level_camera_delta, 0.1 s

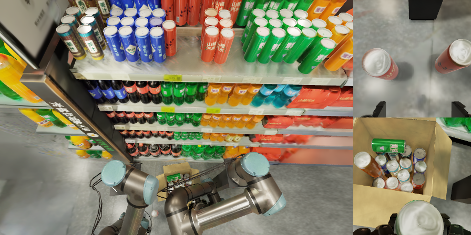R 148 1537 32, -9 97 24, 96 2 28, 57. L -296 1807 -158, -1 97 25, 100 0 6, 86. Camera 2001, 0 89 45, 100 0 0

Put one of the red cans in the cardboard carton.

R490502517500501499460 L489500507500500500501
